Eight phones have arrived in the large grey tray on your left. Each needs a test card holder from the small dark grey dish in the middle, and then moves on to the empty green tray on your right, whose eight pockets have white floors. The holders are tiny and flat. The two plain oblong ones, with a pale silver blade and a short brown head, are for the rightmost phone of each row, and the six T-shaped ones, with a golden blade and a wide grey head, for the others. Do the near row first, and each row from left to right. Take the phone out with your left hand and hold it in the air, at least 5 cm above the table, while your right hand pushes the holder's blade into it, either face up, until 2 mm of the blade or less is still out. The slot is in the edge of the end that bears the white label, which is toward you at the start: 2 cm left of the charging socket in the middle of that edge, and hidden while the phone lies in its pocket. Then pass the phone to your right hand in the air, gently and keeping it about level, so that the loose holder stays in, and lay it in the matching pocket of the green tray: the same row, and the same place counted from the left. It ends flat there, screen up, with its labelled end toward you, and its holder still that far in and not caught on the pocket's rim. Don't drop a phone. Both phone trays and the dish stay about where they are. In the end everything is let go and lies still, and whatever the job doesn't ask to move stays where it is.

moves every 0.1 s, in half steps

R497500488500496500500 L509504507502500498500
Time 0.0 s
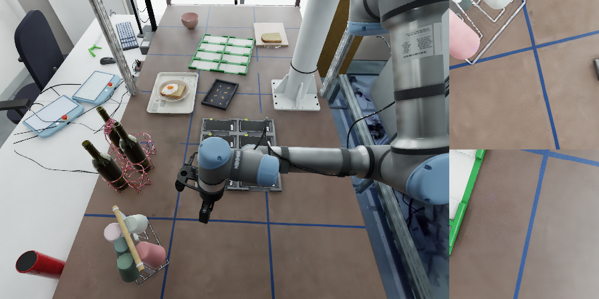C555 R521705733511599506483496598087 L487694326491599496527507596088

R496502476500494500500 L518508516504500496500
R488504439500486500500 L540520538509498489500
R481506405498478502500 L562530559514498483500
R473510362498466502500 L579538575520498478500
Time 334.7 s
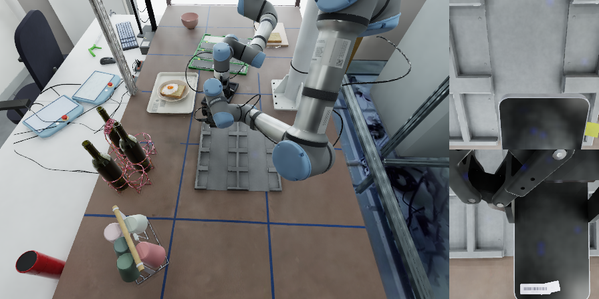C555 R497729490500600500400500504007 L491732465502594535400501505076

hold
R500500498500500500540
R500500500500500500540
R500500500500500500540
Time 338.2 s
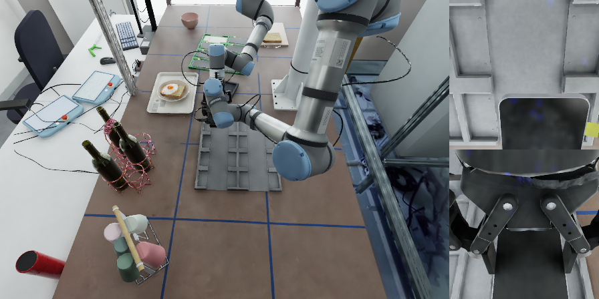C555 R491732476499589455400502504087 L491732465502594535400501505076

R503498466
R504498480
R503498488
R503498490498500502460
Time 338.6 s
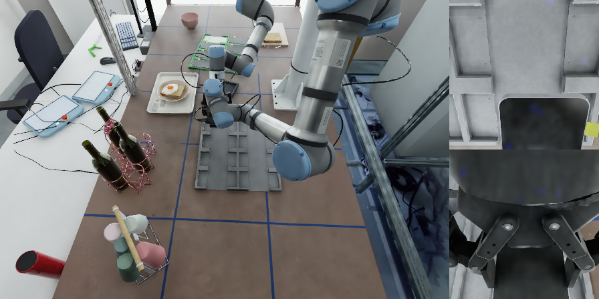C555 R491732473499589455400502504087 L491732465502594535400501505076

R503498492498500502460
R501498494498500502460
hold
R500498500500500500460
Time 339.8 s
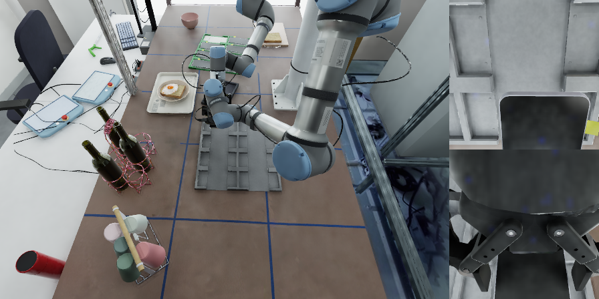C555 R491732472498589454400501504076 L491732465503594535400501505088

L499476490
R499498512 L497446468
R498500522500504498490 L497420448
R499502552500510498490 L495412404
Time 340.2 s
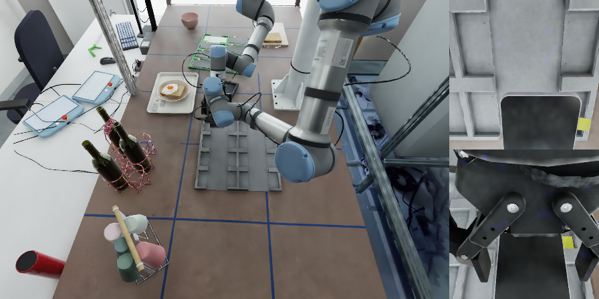C555 R492731472498589454400501505076 L490726462502594535400501505088

R495506581500518498490 L494412370
R493506621500528500490 L493422344
R492506653500536500490 L494430328
R491506686500542502490 L495442340
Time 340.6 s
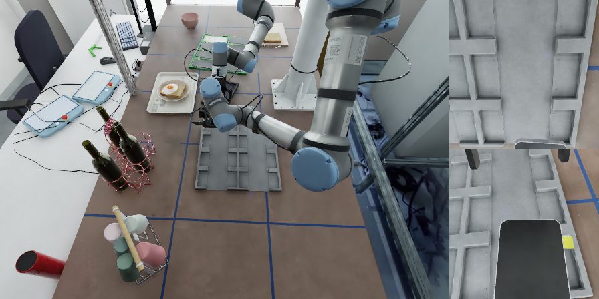C555 R492732485494589454401501514076 L489717445502594535400501505088

R491506708500548500490 L494450354
R491506722500550500490 L498462388
R491506728500552500490 L498472416
R491506732500554500490 L499482446
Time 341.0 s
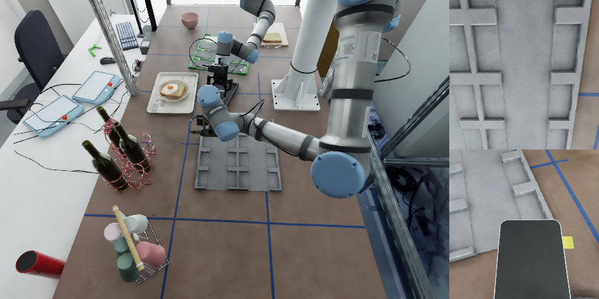C555 R491732510485589456406501534076 L489712431502594535400501505088

R492506734500554502490 L499490468
R492504734500554502490 L500494482
R492504736500554502490 L499498492
R492504736500554502490 L500498496
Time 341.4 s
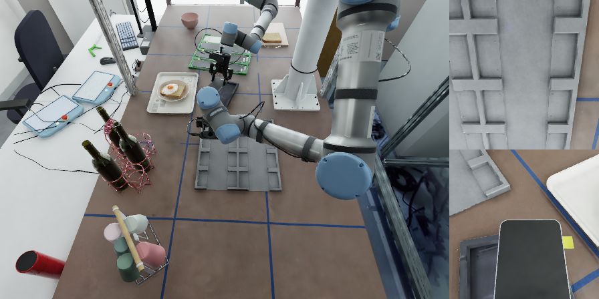C555 R490733538475588460416501554076 L489711428502594535400501505088

R492504736500554500490
R492504734500554502490
R492504734500554502490
R494504734500554502490
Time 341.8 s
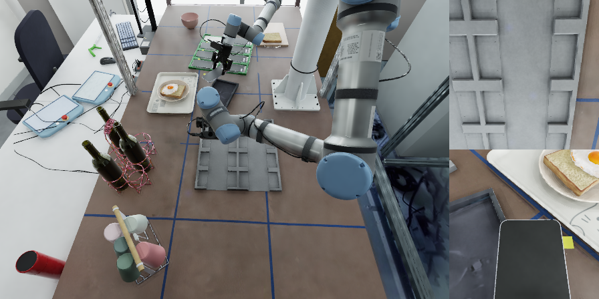C555 R490734565467588467430501572076 L489711427502594535400501505088

R494504734500554502490
R494504734500554502490
R494502734500554502490
R494502734500554502490
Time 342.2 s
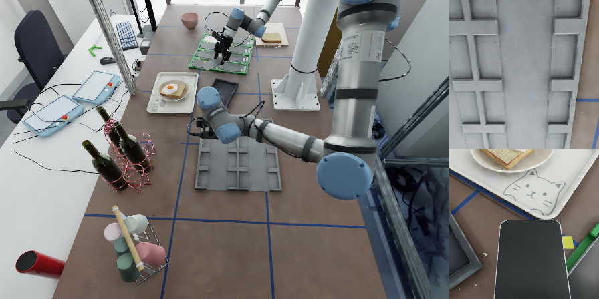C555 R489735593460588475448500585076 L489711427502594535400501505088

R494502734498554502490
R494504734498554502490
R494504734498554502490
R496504735500554500490
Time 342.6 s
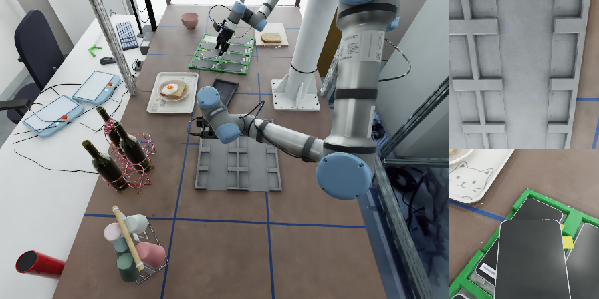C555 R488735621455588484468501595076 L489711428502594535400501505088

R496504735500552500490
R496504735500552500490
R496504735500554502490
R497508731500552502490
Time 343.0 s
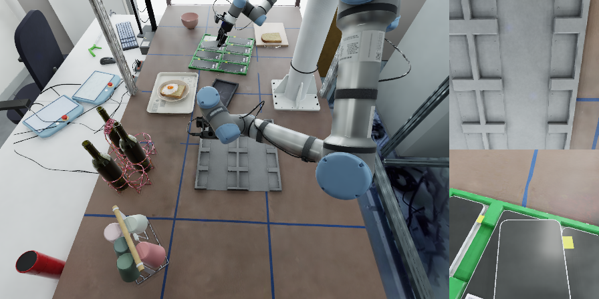C555 R488736648452588494490501599076 L489711428502594535400501505088

R499508723500550502490
R499510703500546500490
R501514685502542500490
R502522650500534500490
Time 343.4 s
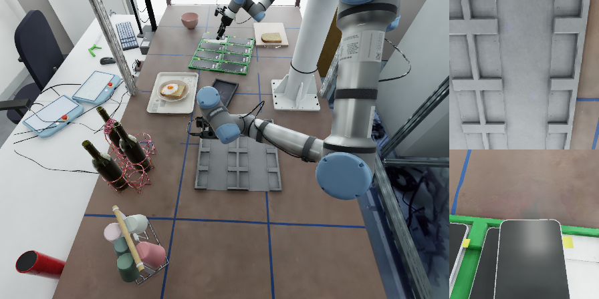C555 R487736672452587504509501600076 L489711428502594535400501505088

R502530624500528500490
R502532588500520500490
R504534560500512500490
R503526536500508498490
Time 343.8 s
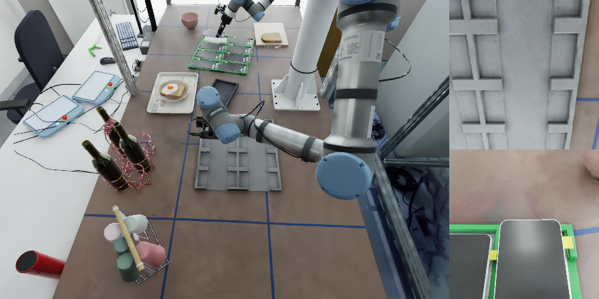C555 R487740684452587508518501598076 L489711428502594535400501505088

R502518522
R501510514
R501506508
R501504506
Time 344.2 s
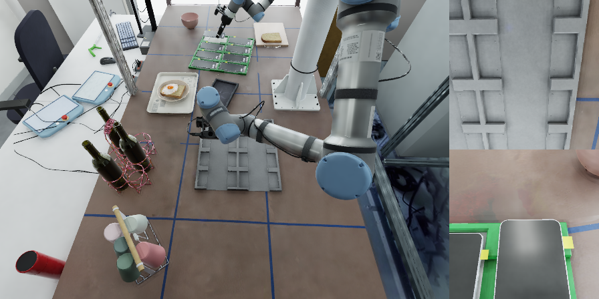C555 R487741685453588509520501598076 L489711428502594535400501505088

R500502504
hold
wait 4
R502514500
R502526500
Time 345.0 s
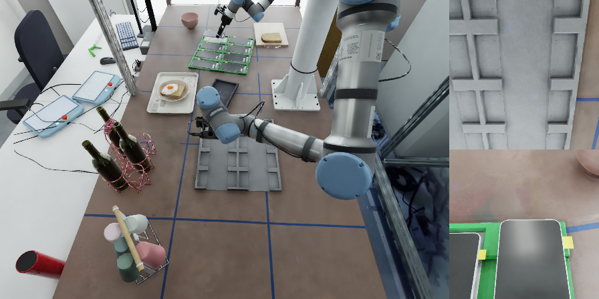C555 R487742686453588509520501598076 L489711428502594535400501505088

R502540500
R502548500
R500544500
R500540500
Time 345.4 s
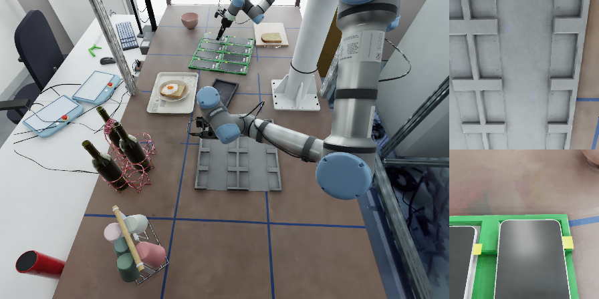C555 R488747686453588509520501598076 L489711428502594535400501505088

R500528500
R500518500
R500510500
R500504500
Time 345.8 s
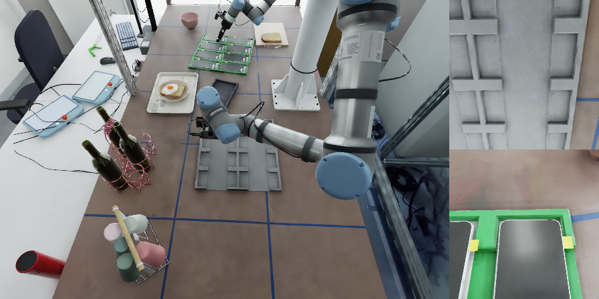C555 R488750686453588509520501598076 L489711428502594535400501505088

R500502498500500502514
R500500498500500502512
R500500498500500502512
R500500500500500502512
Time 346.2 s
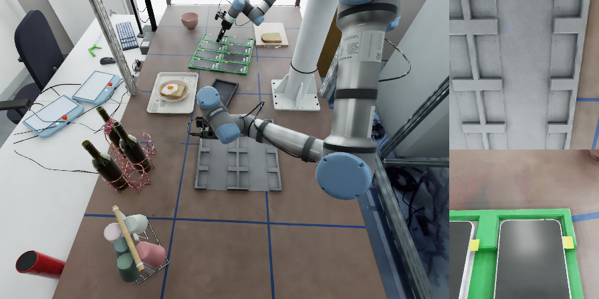C555 R488750686452587509520501598082 L489711428502594535400501505088

R500500500500500500511
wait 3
R500484502
R500470502
R506428497
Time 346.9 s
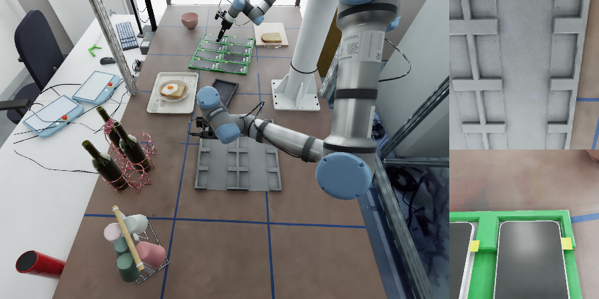C555 R488749686452587509520501598088 L489711428502594535400501505088

R509392489
R535372463497500490500
R559362438497498484500
R591368403494498474500
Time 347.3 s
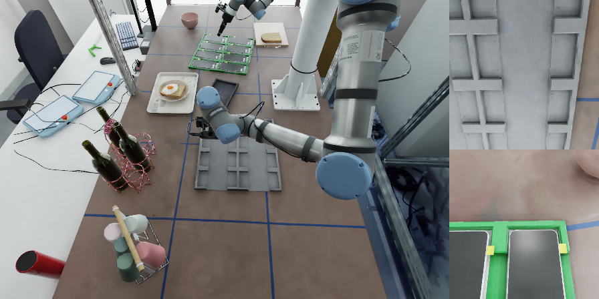C555 R491735683455589509520501598088 L489711428502594535400501505088

R619376376493498467500
R637384357492500463500
R650390345492500459500
R658392339492500457500
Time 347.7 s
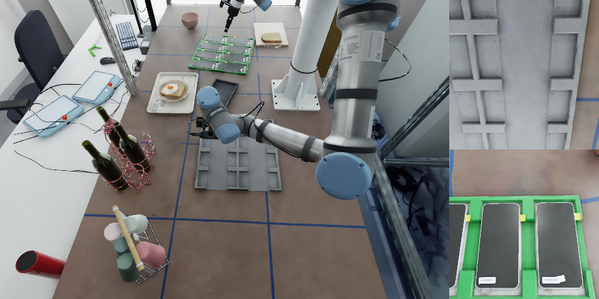C555 R506721667469595506520500598088 L489711428502594535400501505088

R660394338490500457500
R656398343490500459500
R649402350490498459500
R630414369493498465500
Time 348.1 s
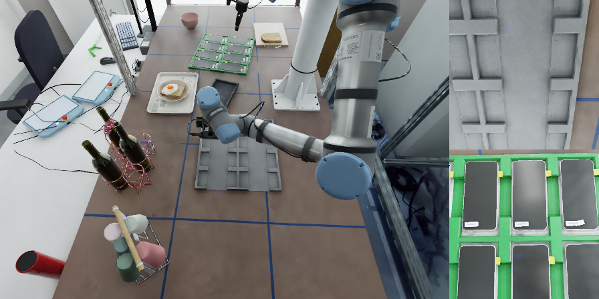C555 R522710650484599503520501598088 L489711428502594535400501505088

R614424385493498469500
R586442412496500476500
R564456434496500482500
R542472456497500488500
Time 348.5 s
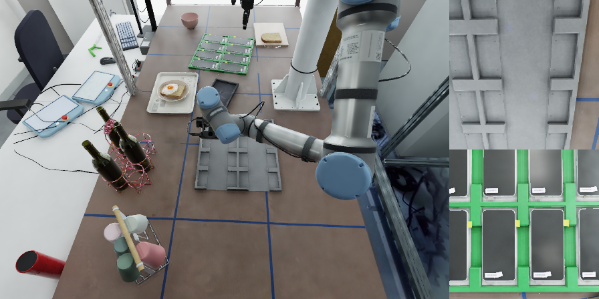C555 R535702637496600500520500598088 L489711428502594535400501505088

R526482474497500494500
R514490483
R507494489
R503496494
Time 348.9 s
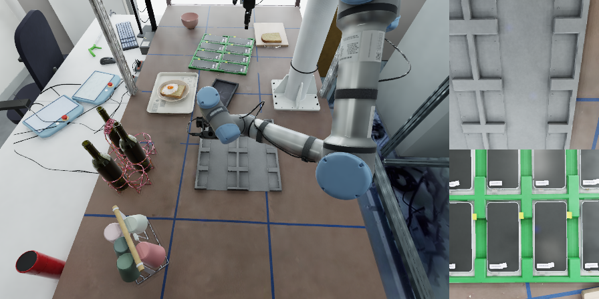C555 R538700635499600500520500598088 L489711428502594535400501505088

R502498496
R502498496
hold
hold
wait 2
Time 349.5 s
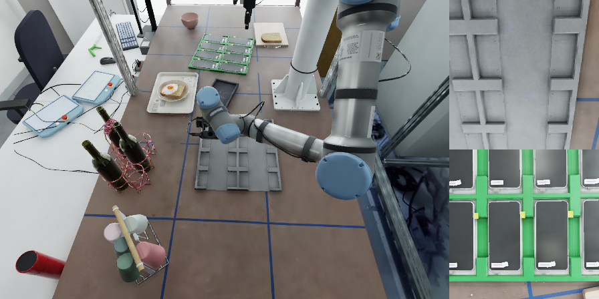C555 R538700634499600499520501598088 L489711428502594535400501505088

hold
hold
hold
hold
